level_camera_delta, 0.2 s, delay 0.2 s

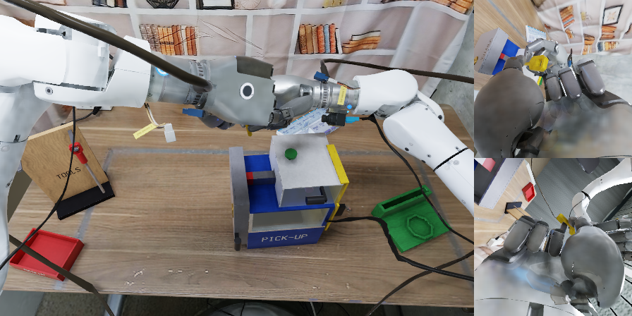R 17 379 380, -64 24 -73, 70 -20 -68, 6, tips -47 -149 233, -47 -162 232, -21 -135 138, -1 -137 134, 13 -143 127. L 13 358 381, 3 72 69, 96 -22 19, 34, tips -64 144 219, -66 189 219, -33 154 123, -15 157 118, 1 164 112. Camera 789, 0 78 63, 100 0 0

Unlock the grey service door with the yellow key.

R500500500500500500494t500500500i500500500 L500499500500501500466t507513494i508484494
